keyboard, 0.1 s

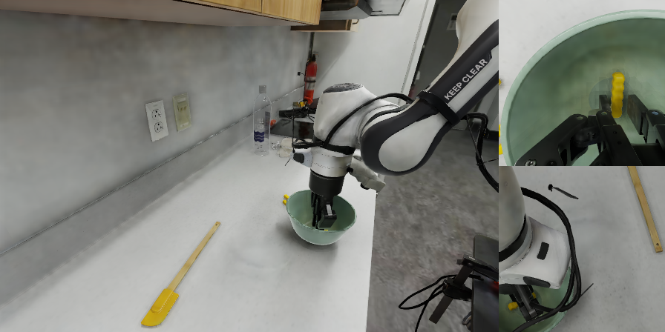R 179 424 480, 1 100 0, 0 0 -100, 24. Camera 456, 0 47 88, 100 -1 0

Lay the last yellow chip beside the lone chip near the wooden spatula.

> f1 x1
